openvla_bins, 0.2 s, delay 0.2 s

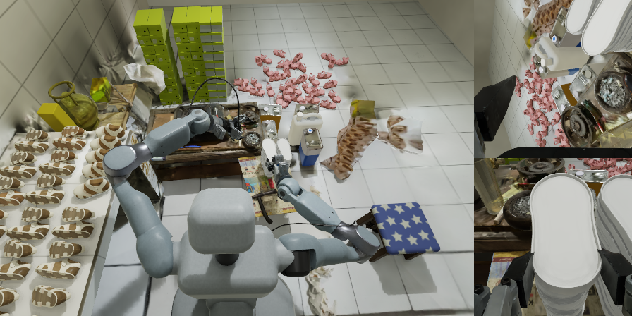R 194 -1 1359, -12 -47 88, 99 -12 7, 53. L 59 -143 1231, 75 3 66, -43 78 45, 95. Camera 1580, -1 -55 -84

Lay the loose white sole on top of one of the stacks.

128 127 127 129 128 128 122 128 128 128 128 128 128 240
